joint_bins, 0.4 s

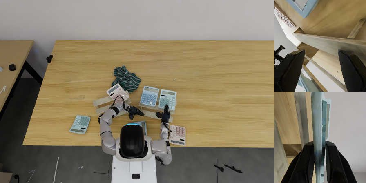R joints 17 -17 -1 -25 -75 14 11, 325 -236 153, 98 -18 0, 1 1 100, 13. L joints -66 24 -77 37 88 -43 32, 303 -52 66, -3 -79 -62, 65 45 -61, 46. Camera -166 -20 1192, 51 0 -86, 0 -100 0

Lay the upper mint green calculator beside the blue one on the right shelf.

121 136 129 132 122 138 132 2 131 124 125 134 131 133 132 140
